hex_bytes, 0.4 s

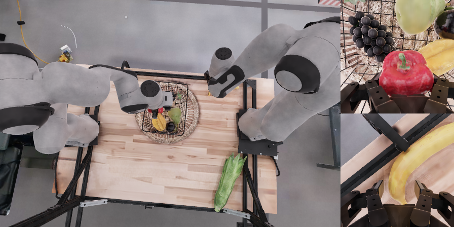R 254 1093 391, 8 99 -8, 74 -11 -66, 52. L -77 1027 240, -1 100 1, 2 1 -100, 57. Camera 1130, 0 98 20, 100 0 0

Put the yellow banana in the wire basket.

8047FF80C7F88027FE636803805811800800800CBE
